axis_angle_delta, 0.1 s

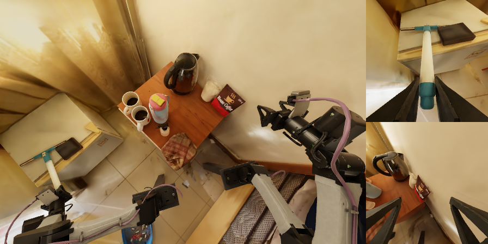R 268 -278 319, 83 -2 -56, -2 -100 1, 90. L 143 749 -120, 69 38 -62, 39 -91 -13, 27. Camera 183 134 743, 21 -16 -96, -23 -97 11

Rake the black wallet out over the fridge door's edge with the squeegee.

right position: 0.0 0.0 0.0
left position: 0.1 -0.6 -0.5; rotation: -1.00 0.00 -0.02 1.9; gripper: 0.0
